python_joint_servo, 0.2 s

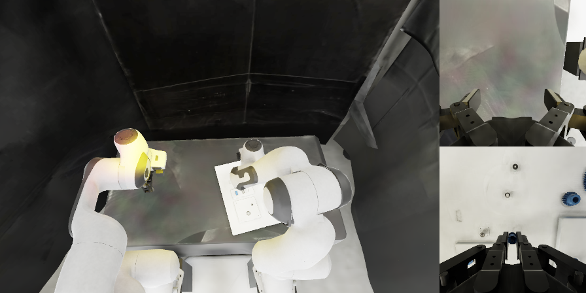R joints -9 7 18 -151 -8 157 -41, 422 -179 61, 0 -1 -100, 20 -98 1, 11. L joints 0 -41 -1 -153 1 112 45, 331 248 311, 1 2 -100, -100 3 -1, 85. Camera -85 -27 1222, 52 -1 -85, -5 -100 -2
right.servo_j([-0.153, 0.127, 0.307, -2.631, -0.135, 2.741, -0.713])
right.gripper.move(0.011)
left.servo_j([-0.006, -0.722, -0.018, -2.665, 0.010, 1.952, 0.789])
left.gripper.move(0.085)

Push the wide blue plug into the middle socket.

right.servo_j([-0.146, 0.095, 0.367, -2.642, -0.062, 2.722, -0.713])
right.gripper.move(0.000)
